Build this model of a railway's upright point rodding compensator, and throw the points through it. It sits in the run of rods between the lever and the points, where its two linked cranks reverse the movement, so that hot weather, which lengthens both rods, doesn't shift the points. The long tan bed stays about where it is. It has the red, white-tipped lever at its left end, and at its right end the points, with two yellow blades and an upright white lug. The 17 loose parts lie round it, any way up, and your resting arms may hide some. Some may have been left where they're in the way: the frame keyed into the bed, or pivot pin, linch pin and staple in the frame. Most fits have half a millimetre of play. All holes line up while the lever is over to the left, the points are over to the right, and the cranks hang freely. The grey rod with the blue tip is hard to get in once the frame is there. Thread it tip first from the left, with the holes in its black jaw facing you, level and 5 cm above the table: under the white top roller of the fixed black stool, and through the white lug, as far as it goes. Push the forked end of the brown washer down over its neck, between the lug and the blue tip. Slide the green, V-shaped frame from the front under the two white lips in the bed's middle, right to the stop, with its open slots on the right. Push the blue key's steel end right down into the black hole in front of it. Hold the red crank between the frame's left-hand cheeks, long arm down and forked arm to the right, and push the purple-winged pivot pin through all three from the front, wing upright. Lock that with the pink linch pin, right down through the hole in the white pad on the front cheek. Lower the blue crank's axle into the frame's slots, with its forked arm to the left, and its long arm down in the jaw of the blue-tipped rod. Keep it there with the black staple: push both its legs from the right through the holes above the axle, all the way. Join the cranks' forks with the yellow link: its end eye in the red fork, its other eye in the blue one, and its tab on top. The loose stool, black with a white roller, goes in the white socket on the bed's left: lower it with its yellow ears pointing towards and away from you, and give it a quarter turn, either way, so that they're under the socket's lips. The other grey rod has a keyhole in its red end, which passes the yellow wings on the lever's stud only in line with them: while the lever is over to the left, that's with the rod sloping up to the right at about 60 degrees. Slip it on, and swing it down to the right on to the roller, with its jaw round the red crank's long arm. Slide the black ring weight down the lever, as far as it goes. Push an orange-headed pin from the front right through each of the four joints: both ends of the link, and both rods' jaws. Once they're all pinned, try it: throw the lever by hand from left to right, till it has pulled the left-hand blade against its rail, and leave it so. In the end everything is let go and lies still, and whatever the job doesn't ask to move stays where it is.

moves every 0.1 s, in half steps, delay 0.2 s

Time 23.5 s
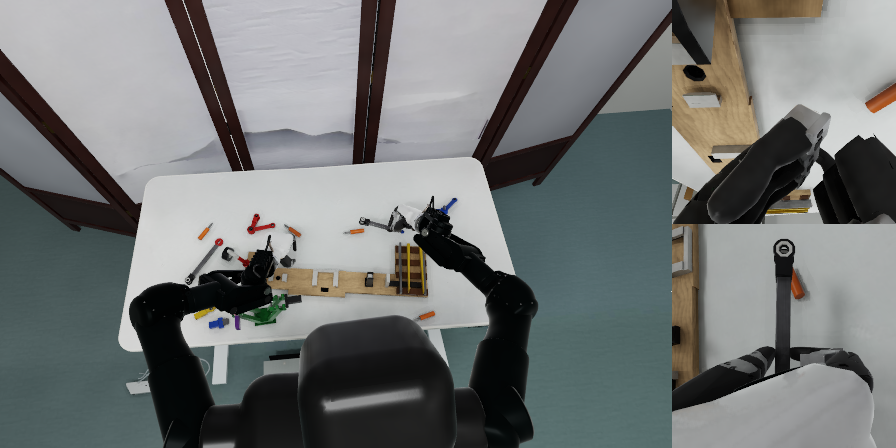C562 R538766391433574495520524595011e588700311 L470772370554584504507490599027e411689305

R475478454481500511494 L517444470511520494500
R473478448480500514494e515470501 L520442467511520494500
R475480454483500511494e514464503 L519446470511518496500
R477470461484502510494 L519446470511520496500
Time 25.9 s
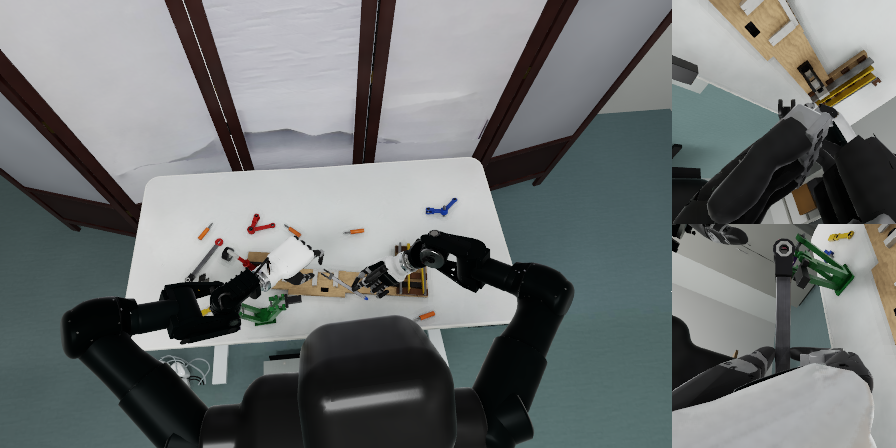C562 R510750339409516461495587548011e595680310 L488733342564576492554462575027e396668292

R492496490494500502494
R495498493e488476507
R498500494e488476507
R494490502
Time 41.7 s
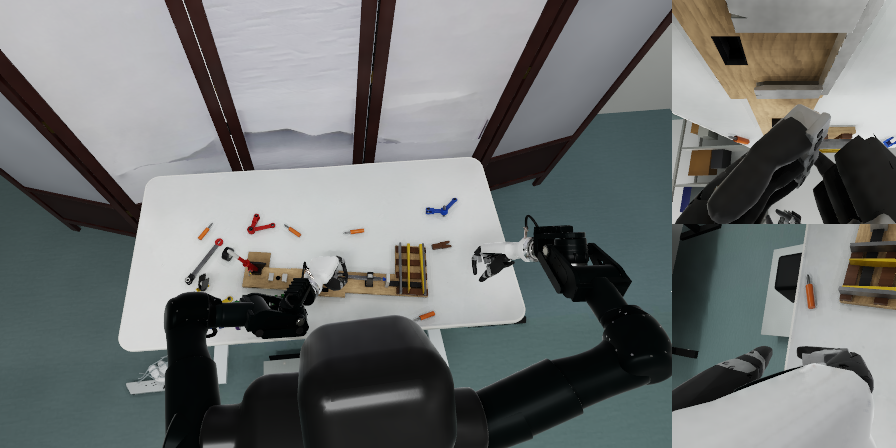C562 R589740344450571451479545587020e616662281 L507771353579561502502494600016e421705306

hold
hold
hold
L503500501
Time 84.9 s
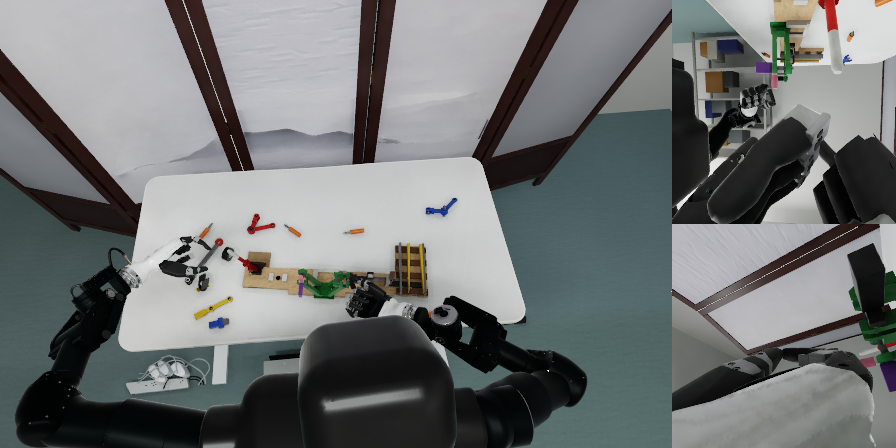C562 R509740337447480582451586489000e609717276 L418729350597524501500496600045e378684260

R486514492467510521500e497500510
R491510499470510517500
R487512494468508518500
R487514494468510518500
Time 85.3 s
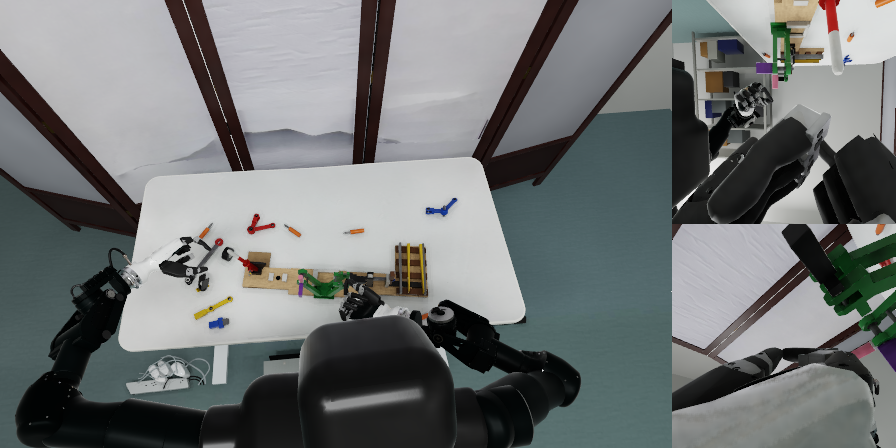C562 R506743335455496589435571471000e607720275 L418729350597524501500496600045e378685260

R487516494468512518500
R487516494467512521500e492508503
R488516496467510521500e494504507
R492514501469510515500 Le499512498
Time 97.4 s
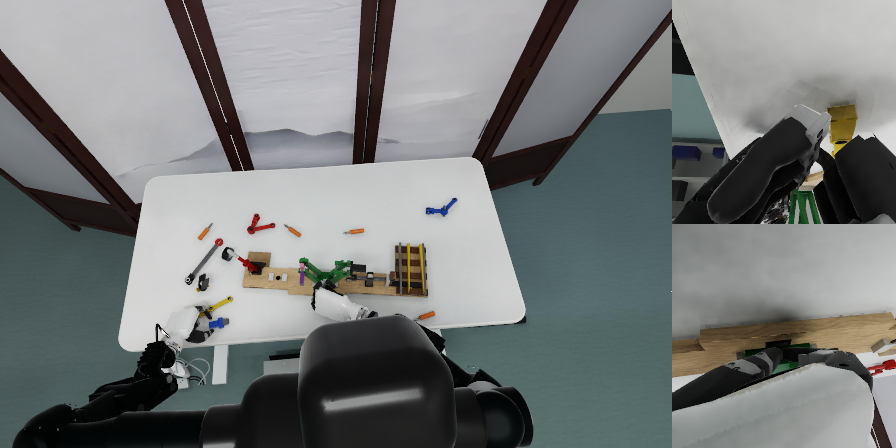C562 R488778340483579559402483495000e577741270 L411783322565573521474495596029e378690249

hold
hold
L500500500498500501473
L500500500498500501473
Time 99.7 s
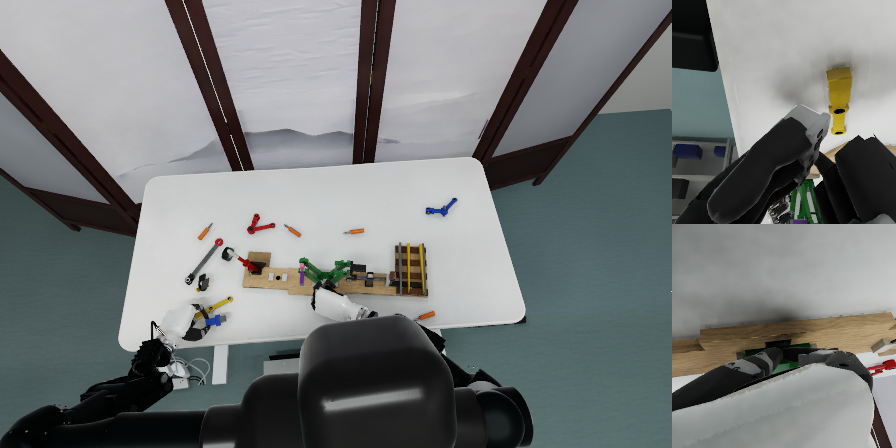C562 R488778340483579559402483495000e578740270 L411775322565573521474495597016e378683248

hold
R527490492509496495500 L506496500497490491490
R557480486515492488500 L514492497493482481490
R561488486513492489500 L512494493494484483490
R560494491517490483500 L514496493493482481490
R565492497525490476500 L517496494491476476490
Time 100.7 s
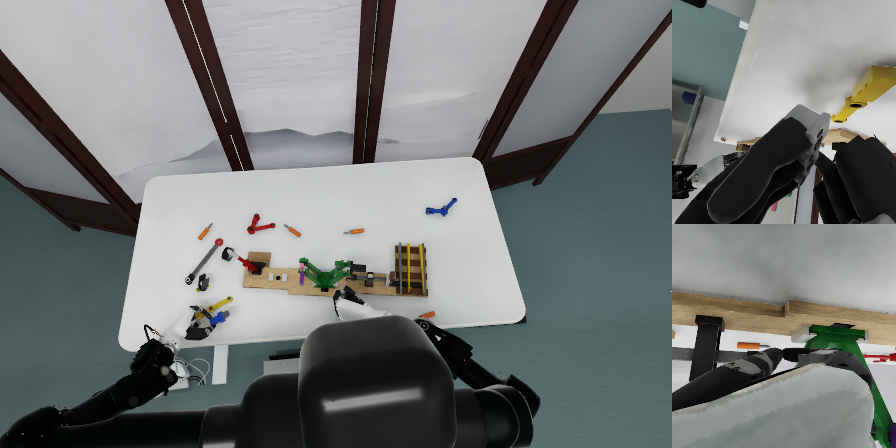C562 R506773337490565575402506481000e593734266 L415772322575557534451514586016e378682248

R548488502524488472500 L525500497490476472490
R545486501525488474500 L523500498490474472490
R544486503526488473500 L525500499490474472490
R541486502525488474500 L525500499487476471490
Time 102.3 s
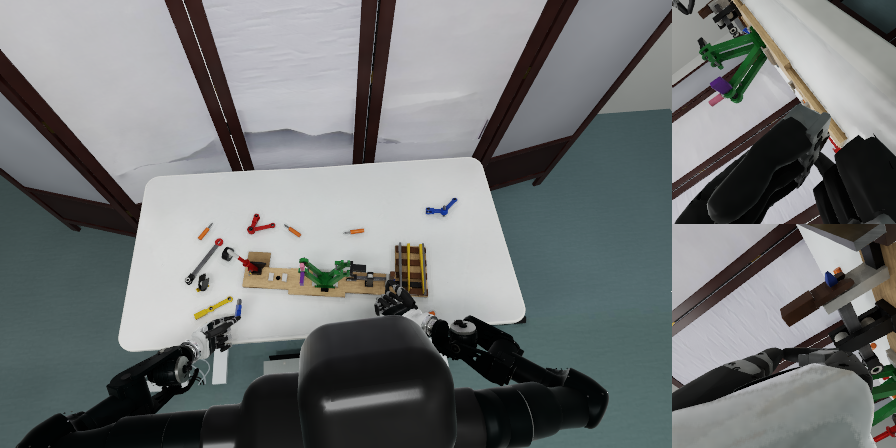C562 R536760341482502598448585489000e615711266 L430771325562515577449582526016e379693245

R519474512525488476500 L529500504485478471490
R517472511527488475500 L527500505485478471490
R516470509526488473500 L530498506486478469490
R517470511526488473500 L530498506486478469490
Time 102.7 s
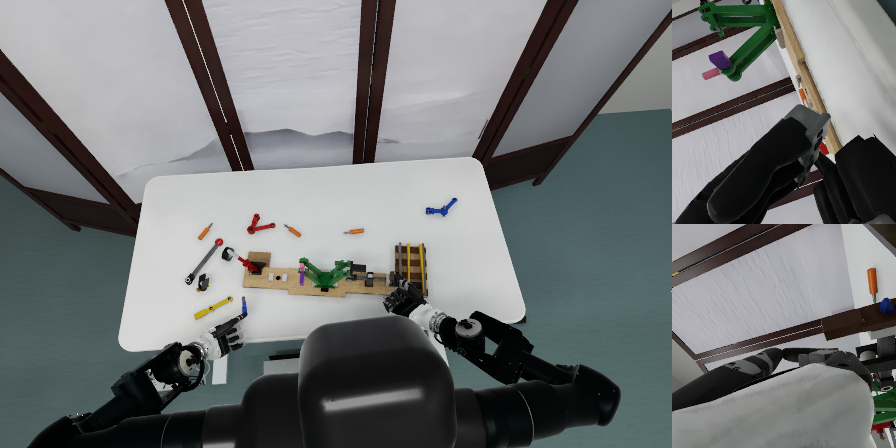C562 R541754344469485594468595504000e618705267 L435770327549510587467594507016e380699245

R515472512526488473500 L528500507485478469490
R513472512527488475500 L528500507485478469490e507520508
R510470511527488475500 L529498509485478469490e506518511
R512470510525488476500 L526494514487480471490
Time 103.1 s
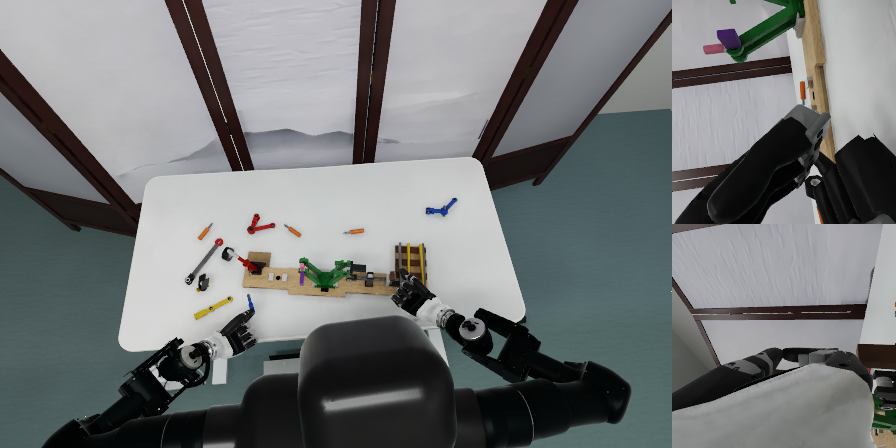C562 R544748347457475587486597521000e620700268 L440771328536511593489599492016e382705244

R510470511525488474500 L526494514487480471490
R510472509526488473500 L528498511485480471490
R508472510527488475500 L529500511483480470490e509520512
R508472510527490475500 L529498511483478470490e506514517
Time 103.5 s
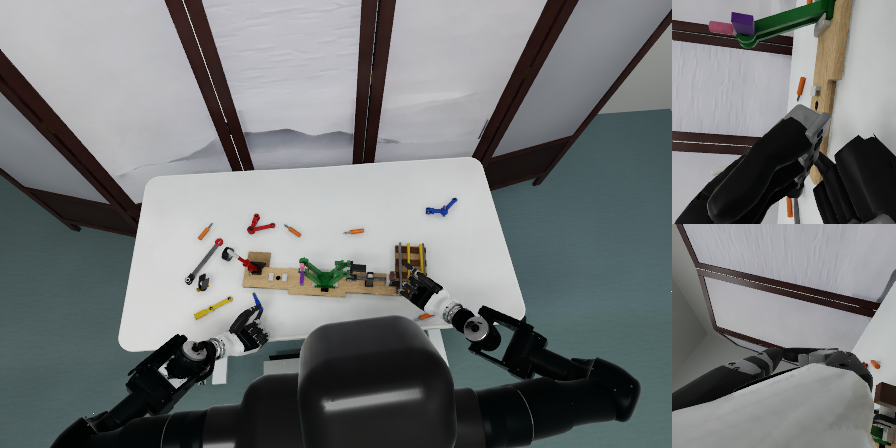C562 R546742349445469578499593536000e621696269 L444770330526514596509598484016e383708245

R508472510527490475500 L527492516485480471490
R507472508526488473500 L531494514485482469490
R507472508526490473500 L529496515485480469490
R507474508526490473500 L530496512485480469490e508514521
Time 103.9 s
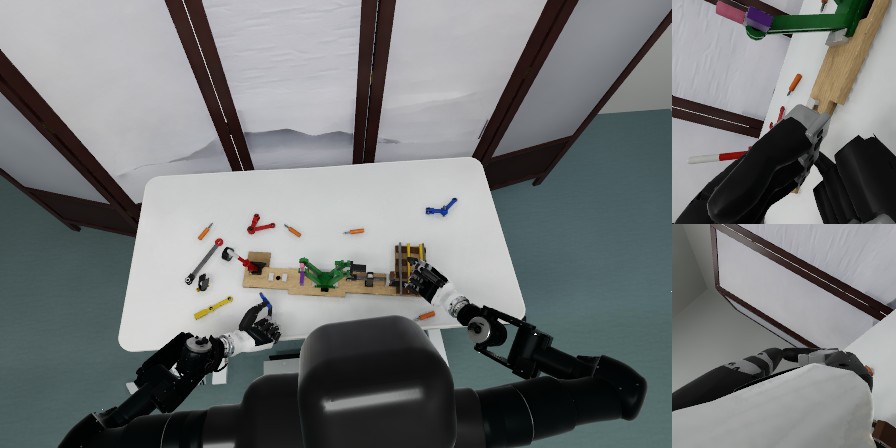C562 R548736351433466566512583555000e622692269 L450770332515522596533591474016e385713247

R505474507527488475500 L531500510483480470490e503506526
R507474508527490475500 L525496516484482474490
R507476508526490473500 L531496514483482472490
R507478508526490473500 L532496512481482471490
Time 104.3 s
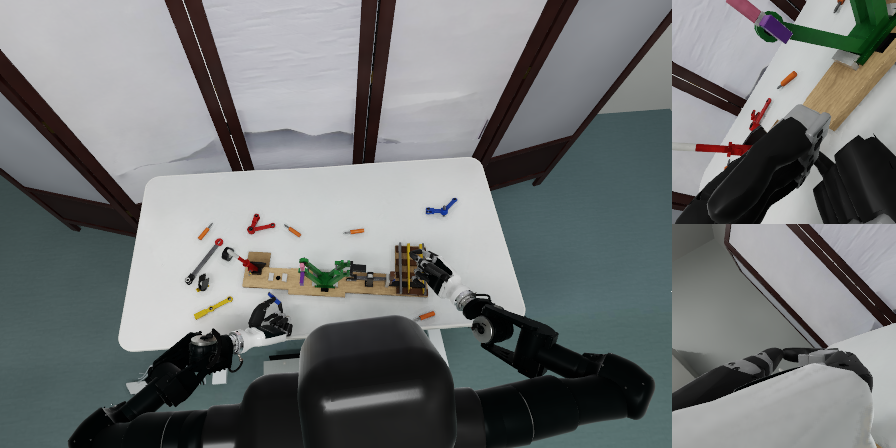C562 R549730353421469553521567571000e622688269 L456770334506532595556577470016e387716250

R507478508526490473500 L534498511481482471490e507510525
R505478507526490473500 L534498511481482471490e504506528
R505478507526490473500 L529494515481484473490
R507480506526490473500 L532498512479484472490
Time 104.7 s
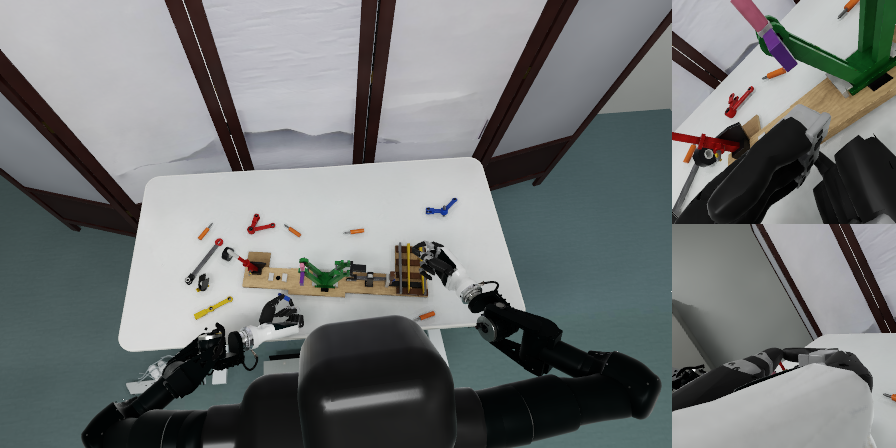C562 R549725354411478539526544586000e622685270 L464769336501546589577556470016e390721253

R507482506526492473500 L533498509479484472490
R507482506526492473500 L535500508479484472490
R506482504525490474500 L537500508479484472490e519518517
R506482504525490474500 L539500507477484472490e519518517
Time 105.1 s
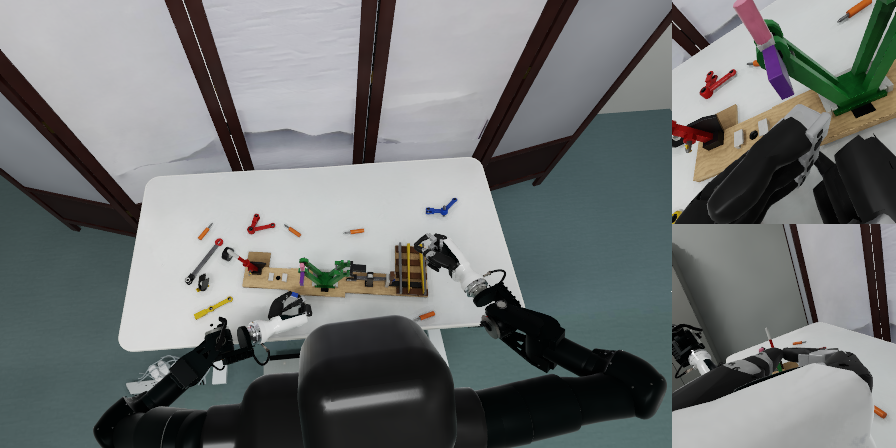C562 R550721355405488530526525593000e623682270 L469769337502558581588537471016e393724255

R506486504526490473500 L543500512479484472490
R506488504526490473500 L549500516479484472490
R506490504521492477500 L558500525487484475490
R506490504518494479500 L566496535496484478490
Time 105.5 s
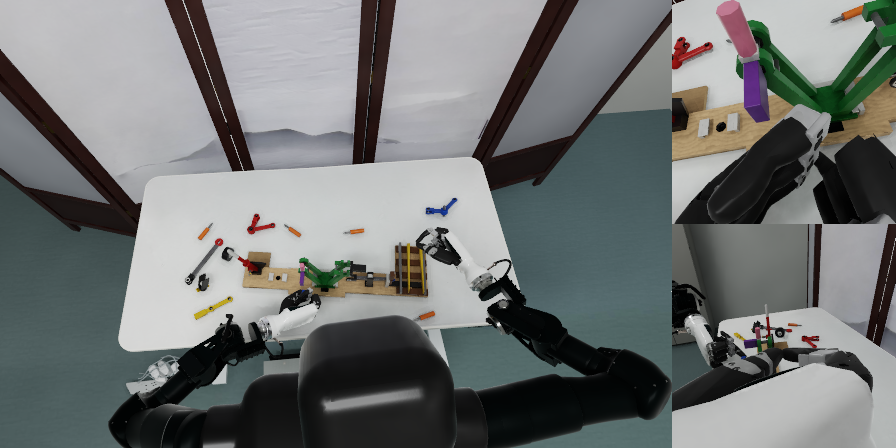C562 R550717355402505520520499598000e623680269 L479770338506572569597511480016e400730258

R505492502517494481500 L569496532499486479490
R507492502520492478500 L545496518500492487490e549530499
R508492504525492474500 L518498504e527518492
R510492505524492472500 L505504496
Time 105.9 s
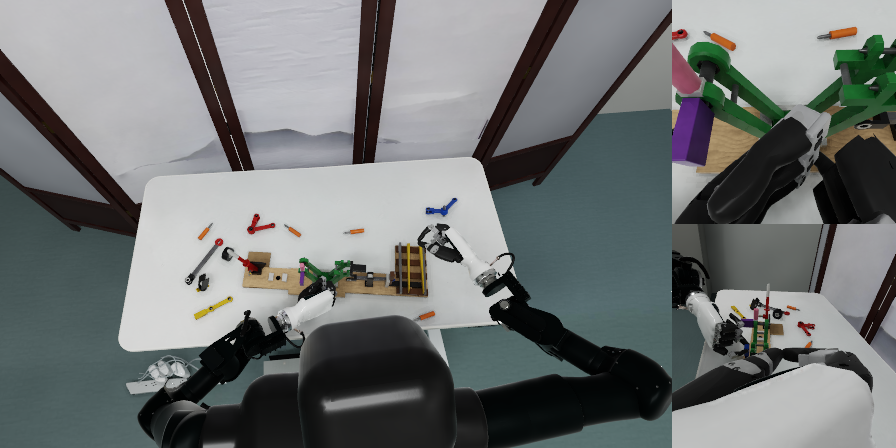C562 R550715355403516517514485598000e623678269 L489769344508572569599500489016e408736261

R510494503524490472500 L503504497
R510496503523490470500
R510498503523490470500
R511498502523490470500
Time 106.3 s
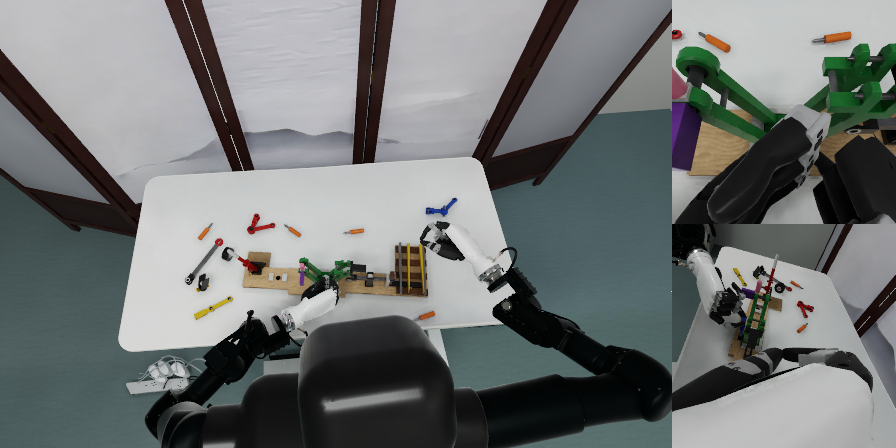C562 R551714355407534514502466594000e623676269 L490769345509572569599498489016e411738260

R514500503521490471500
R516500503521490471500 Le511508490
R516502503521490471500 Le511508490
R516504503521490471500
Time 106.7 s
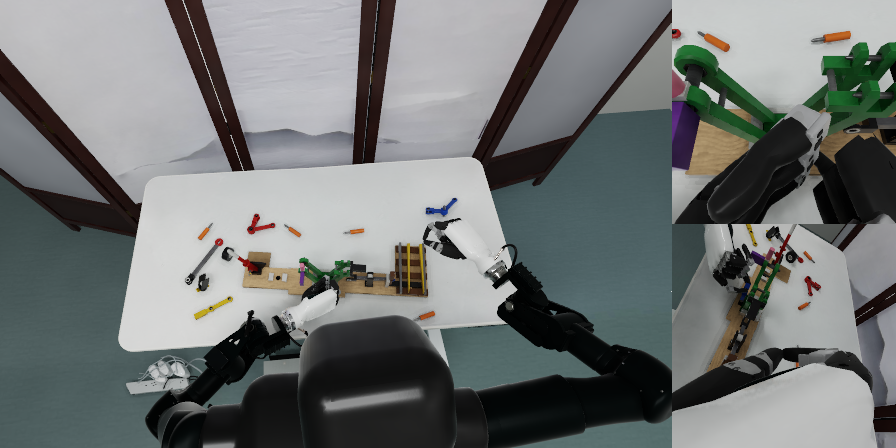C562 R553713355415551514485452587000e623674268 L490769345508572569599499489016e411738260

R518506502521490469500
R520508501519490470500
R522508503519490470500
R525510504518488468500
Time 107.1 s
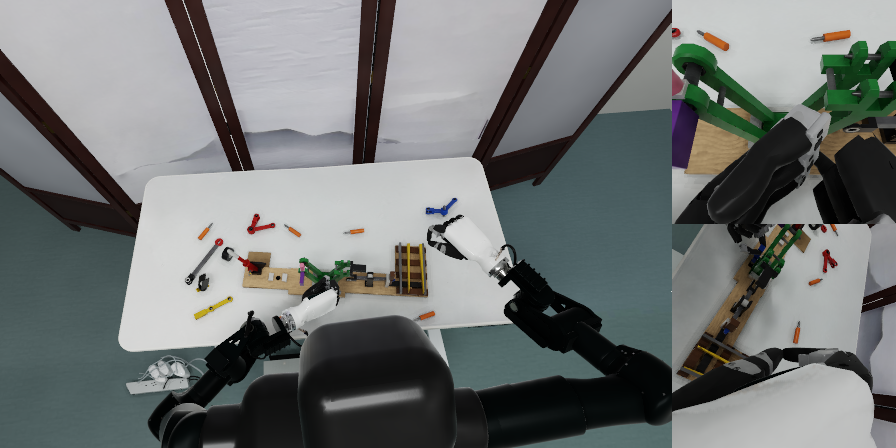C562 R555715354429569517464445575000e622672267 L491769344509572569599498489016e412739259

R527510503518488468500
R529512504518490468500
R529512504515490467500 Le510506492
R533514503514490467500 Le510506492
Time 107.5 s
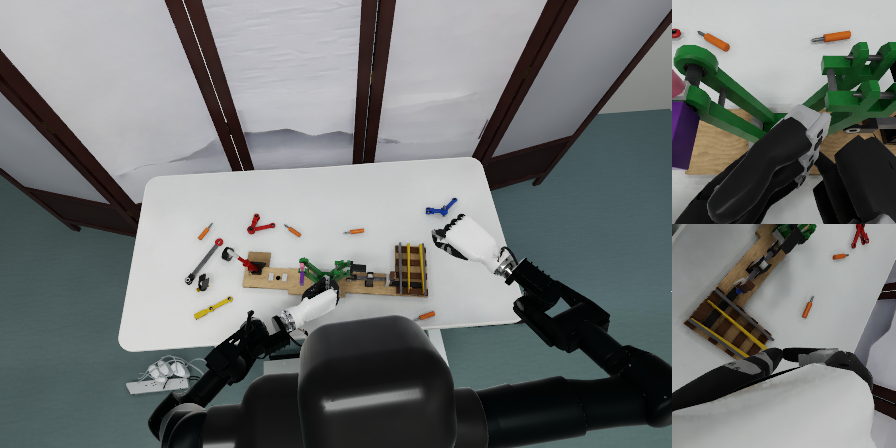C562 R560718354446582521444447564000e622670266 L490769345509572569599498489016e412739259

R536512504515490467500
R536512504514490467500
R534510505511490472500
R527508503508494480500
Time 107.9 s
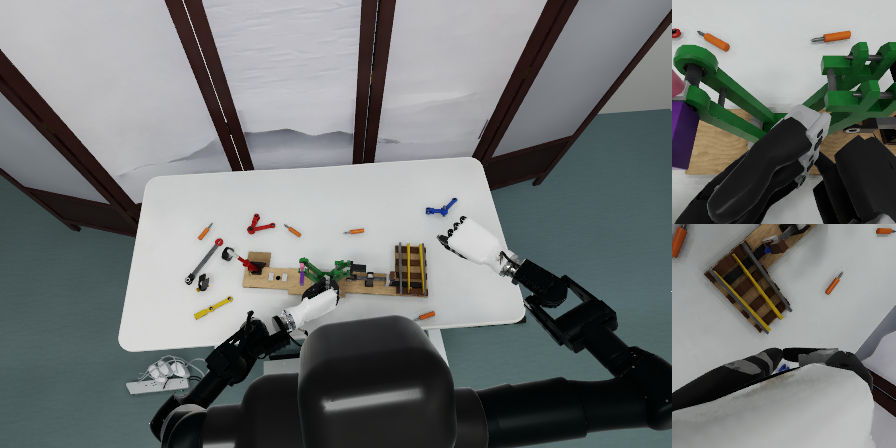C562 R565721354464590526429455555000e622669265 L490769344509572569599498489016e413740258

R520504503505496485500
R518504504503496486500
R516504503504496488500
R513502502503498490500
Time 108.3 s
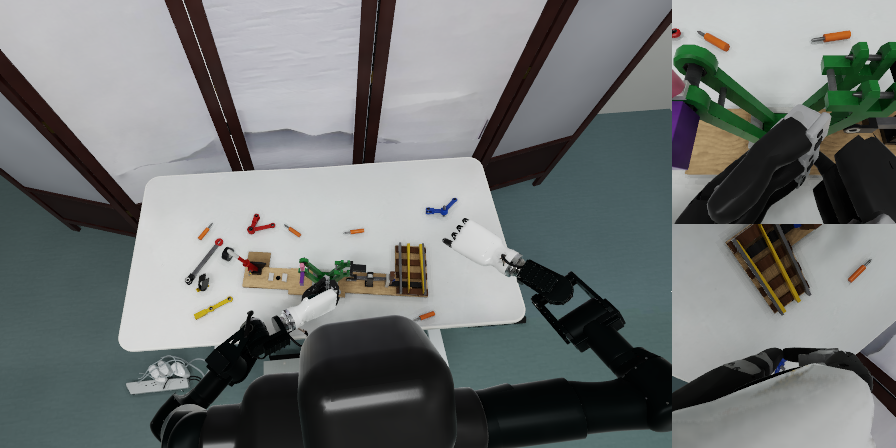C562 R570724354476593529421464549000e622668265 L490769344509572569599498489016e413740258

R513502502504498492500
R514502503504498492500
R513504502501498491500
R509504501502498493500
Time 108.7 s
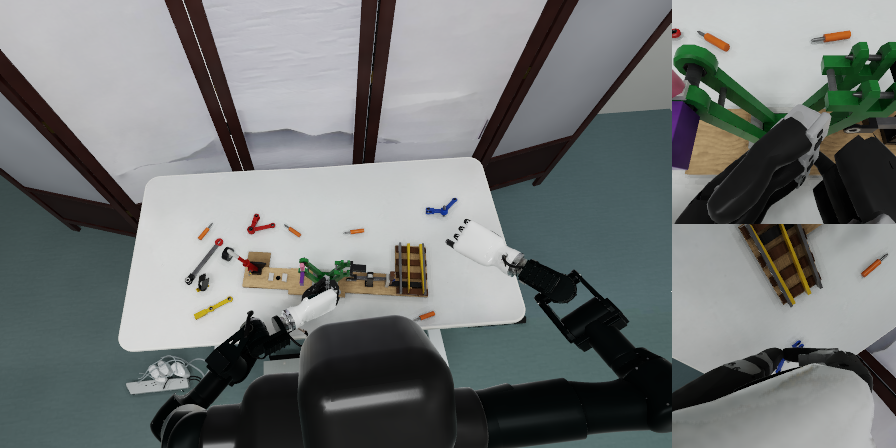C562 R572725354482593531417469546000e622668265 L490769345509572569599498489016e413740258

R505498502
hold
hold
hold
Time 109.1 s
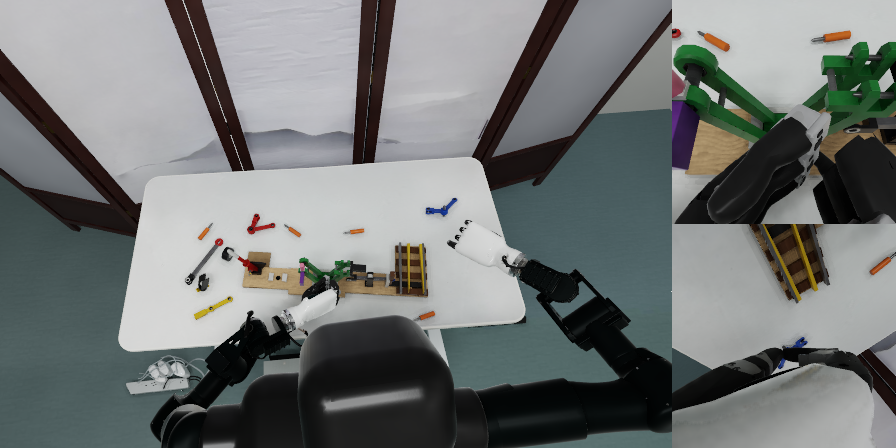C562 R574725354485594531416471545000e622668264 L490769345509572569599498489016e413740258

R511504500500498494500
R520508501500498489500
R520506503502498489500
R516504503503498490500
R513502502502498493500
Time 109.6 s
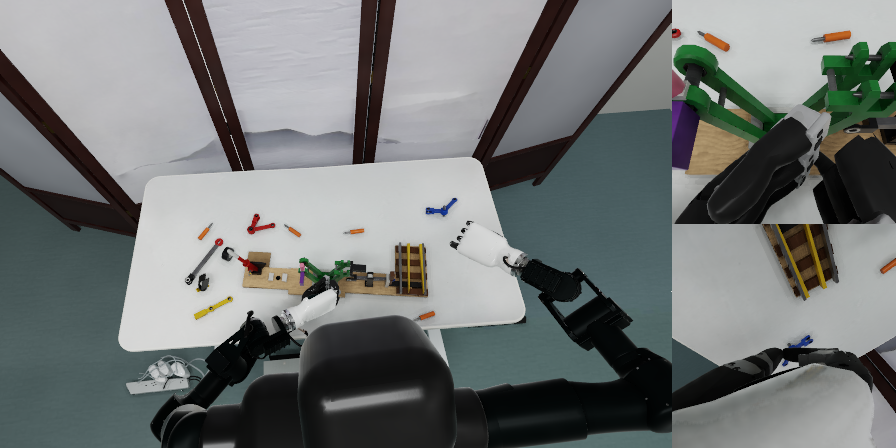C562 R576727354490594531414476544000e622668264 L490769345509572569599498489016e413740258

R511502500502498493500
R511502502502498493500
R511502502502498493500
R509502501
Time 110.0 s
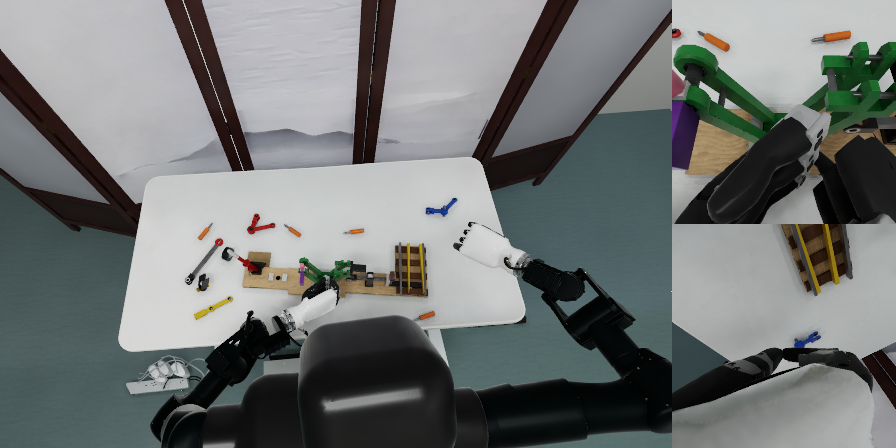C562 R579728354494595532412480543000e622667264 L490769345509572569599498489016e413740258

hold
hold
hold
hold
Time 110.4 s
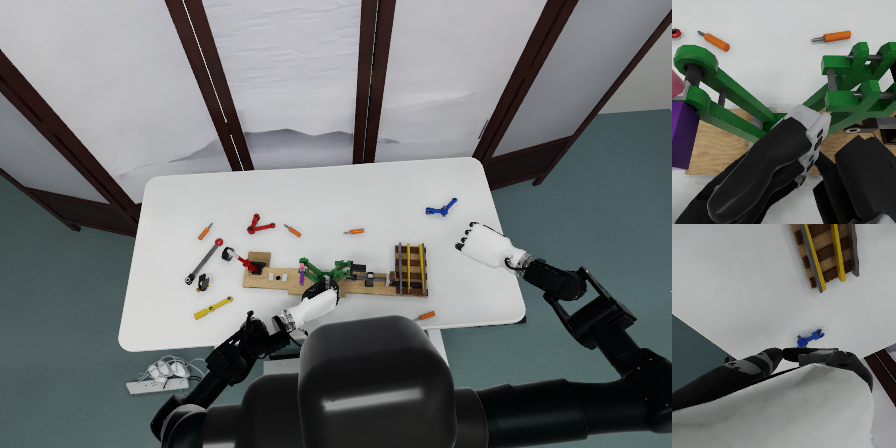C562 R580728354496594533411482542000e622667264 L490769345509572569599498489016e413740258

L500504500
L500508500
L500506500
hold
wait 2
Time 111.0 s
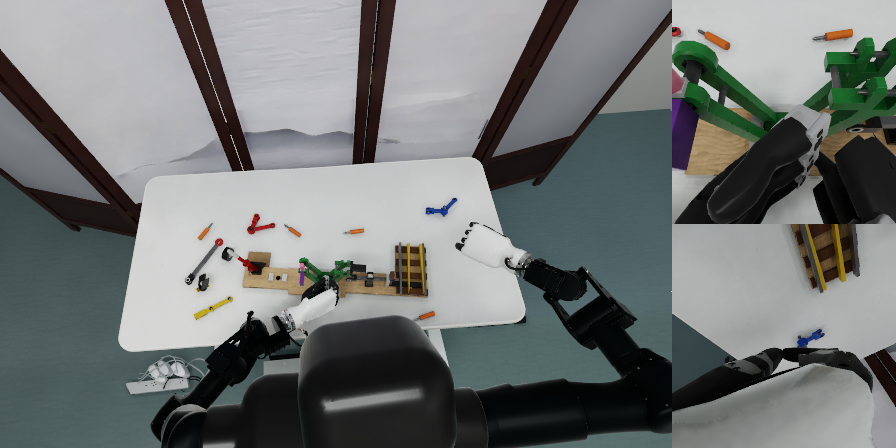C562 R580728354496594533411482542000e622667264 L490770345508572569599499490016e414740258

L501504497
L499508498
L500510500
L502510499
L502506499
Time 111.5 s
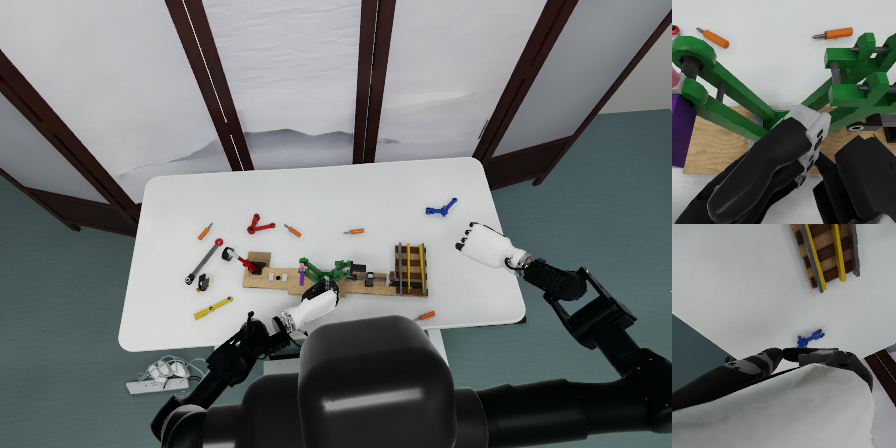C562 R580728354496594533411482542000e622667264 L490771345509572569599498489016e414740258

hold
hold
hold
L500504500
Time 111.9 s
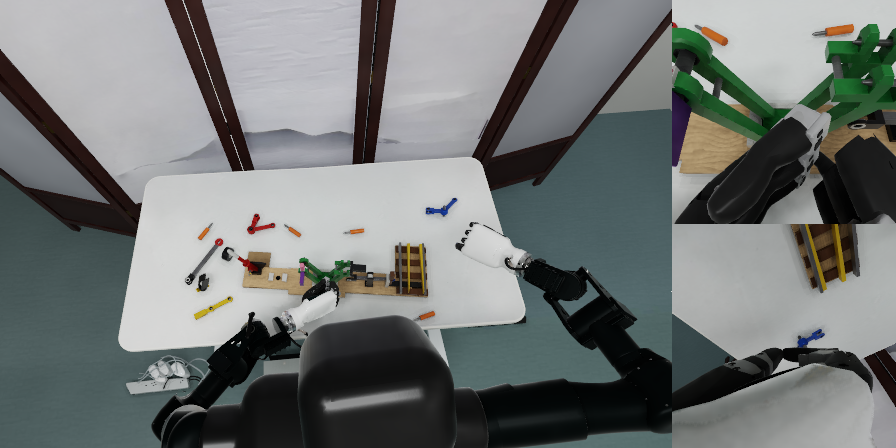C562 R580728354496594533411482542000e622667264 L490772344508572569599498489016e414740257

L500510500
L500508500
hold
hold
hold
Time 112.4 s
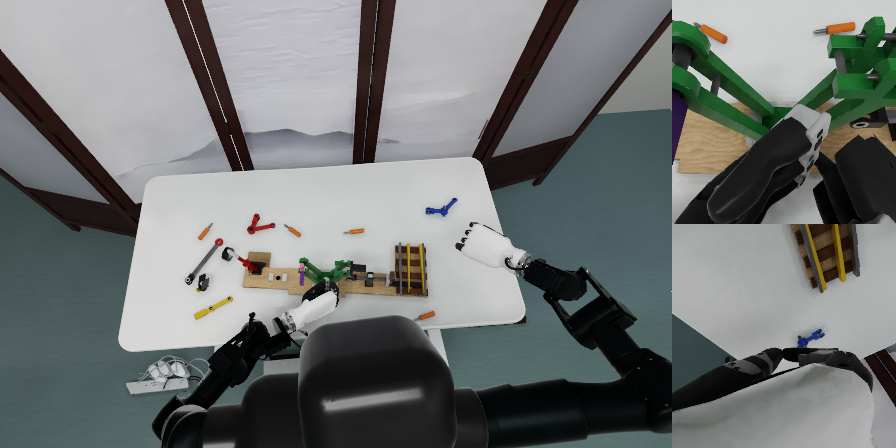C562 R580728354496594533411482542000e622667264 L490773345508572569599498490016e414740257

L499504498
L499508498
L501506497
L501504497
hold
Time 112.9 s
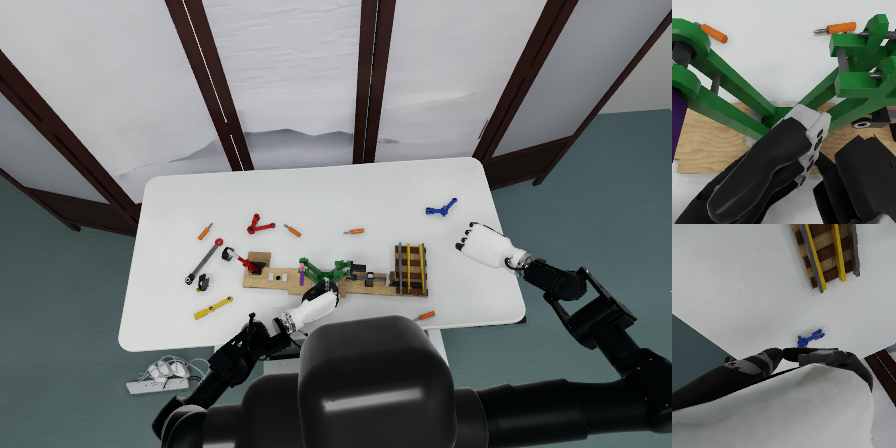C562 R580728354496594533411482542000e622667264 L490774345508572569599498490016e414740257

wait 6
L502506499
L502510499
L501508497
L501508497
L501508497
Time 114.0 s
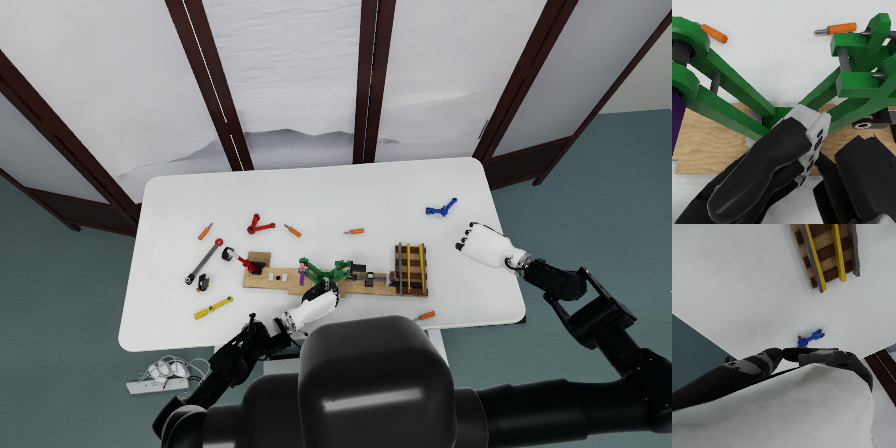C562 R580728354496594533411482542000e622667264 L490774345509571570599498490016e414740257

L501508496
L501508496
L501508496
L501508496
L501508496
L501508496
L501508496
L501508496
L501508496
L501508496
L499504498498502501521
L500500500500500500521
L500500500500500500510
L496496506
L495496504
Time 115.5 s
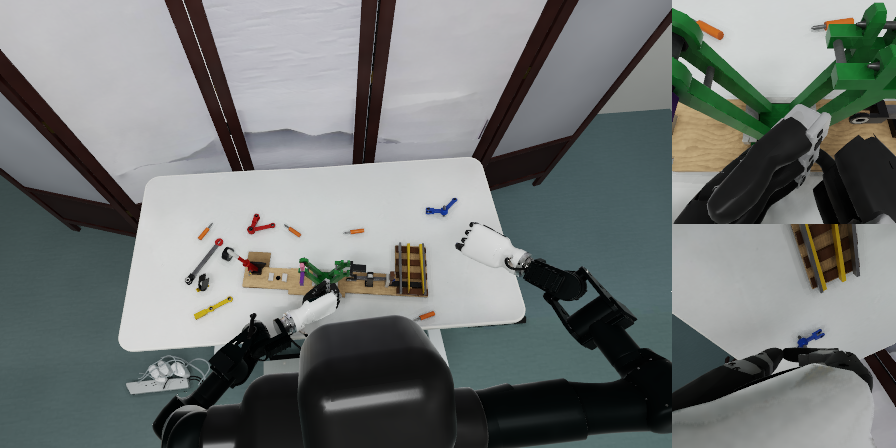C562 R580728354496594533411482542000e622667264 L491775344509572569599498489025e414741257

L495496504
L495496504
L496496506
L496496506
L497496503
L499498503
hold
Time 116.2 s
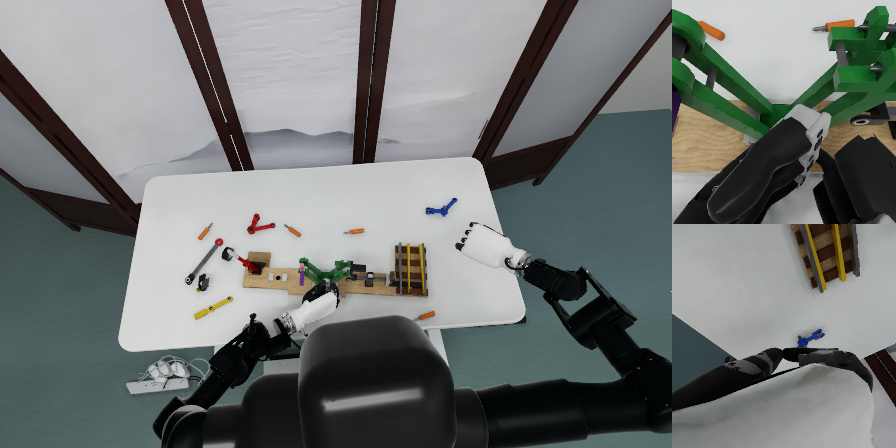C562 R580728354496594533411482542000e622667264 L491775344509572569599497489025e414741257

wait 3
L498492494
L498482490
L499466479
L498456471
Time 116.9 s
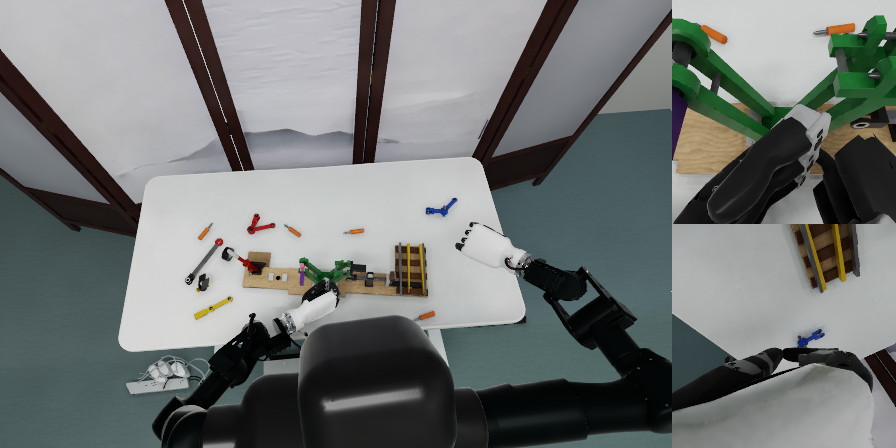C562 R580728354496594533411482542000e622667264 L490773344509571570599498490025e414740257

L519432472511512496489
L540416477522522490489
L526432495530518502500
L503454509533510515500
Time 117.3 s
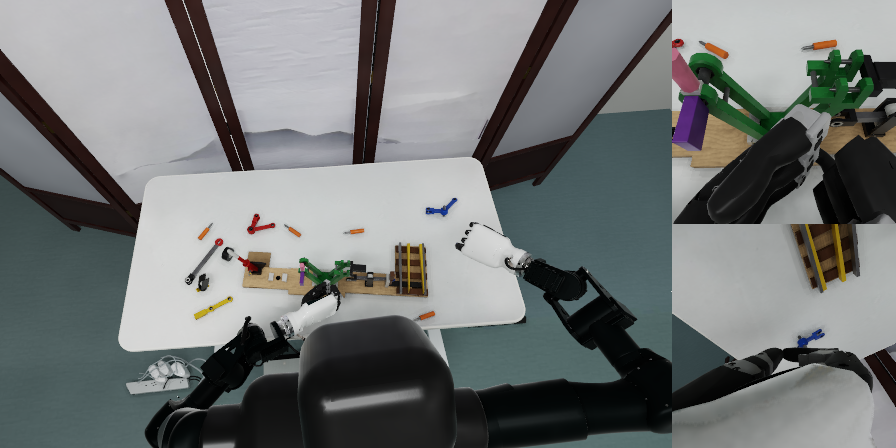C562 R580728354496594533411482542000e622667264 L493761340514567573599496484023e411739255

L492468514533506520500
L491470516533504520500
L489474517531502521500
L489472517531502521500
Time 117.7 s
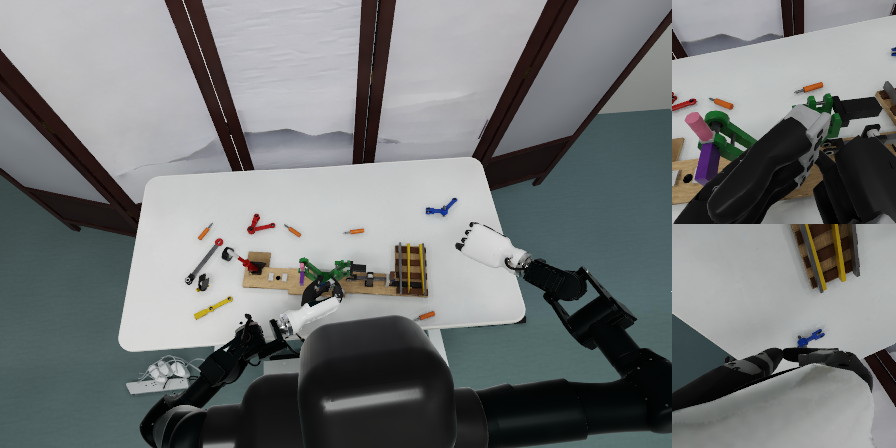C562 R580728354496594533411482542000e622667264 L492752343512547587597514479021e409737258

L489470517532502522500
L489470517532502522500
L488470515532502522500
L488472515532502522500
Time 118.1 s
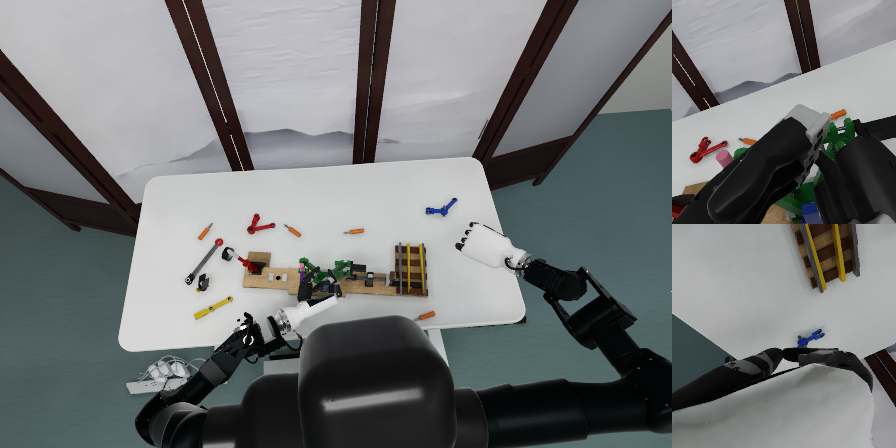C562 R580728354496594533411482542000e622667264 L489746348507527596593534484021e406735260

L490472514532502522500
L490472514530500523500
L488472515530500523500
L490470514532500522500
